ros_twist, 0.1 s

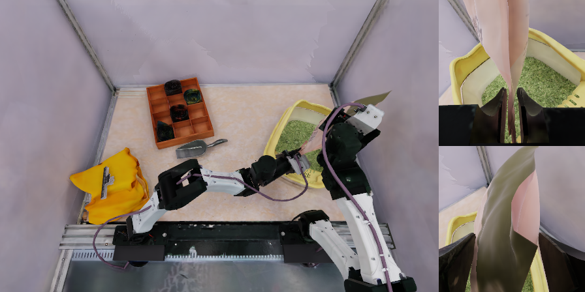R 258 -387 352, 78 -61 -10, -62 -78 -12, 74. L 252 -285 189, 50 -86 7, -77 -48 -42, 10. Camera -166 -16 970, 50 3 -87, 0 -100 -3

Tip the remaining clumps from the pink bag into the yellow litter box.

right_twist: {linear: {x: -0.032, y: 0.025, z: 0.038}, angular: {x: -0.65, y: -0.21, z: 0.34}}
right_gripper: {position: 0.033}
left_twist: {linear: {x: -0.013, y: -0.070, z: -0.030}, angular: {x: -0.54, y: -0.15, z: 0.37}}
left_gripper: {position: 0.000}
